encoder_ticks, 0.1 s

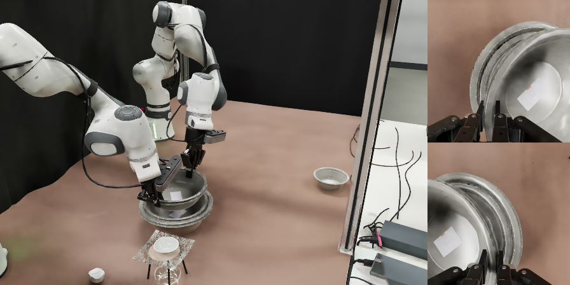R joints 35 3 4 -140 26 154 20, 401 -176 139, 3 29 -96, -9 -95 -29, 15. L joints -16 26 -34 -116 2 148 -40, 417 24 136, -3 -30 -95, -11 -95 30, 15. Camera 984 -1109 860, -35 83 -43, 92 39 0
2441,2087,2095,453,2342,3798,2277,15,1870,2339,1661,732,2066,3733,1589,15

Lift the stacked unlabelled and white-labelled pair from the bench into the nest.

2442,2127,2098,454,2374,3836,2259,0,1863,2382,1678,753,2083,3748,1596,0
